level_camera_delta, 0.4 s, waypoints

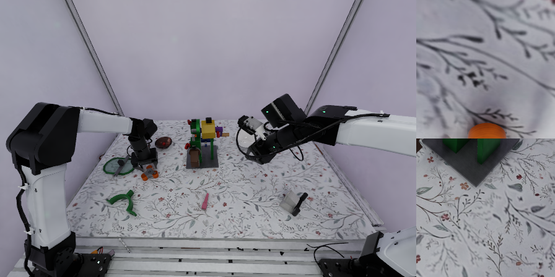R 145 401 369, -38 83 42, 71 -2 70, 48. L -284 577 446, -1 100 0, 96 1 29, 56. Camera 598, -1 67 74, 100 2 0

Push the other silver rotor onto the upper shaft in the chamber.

R500500500500500500501 L500500500500500500458
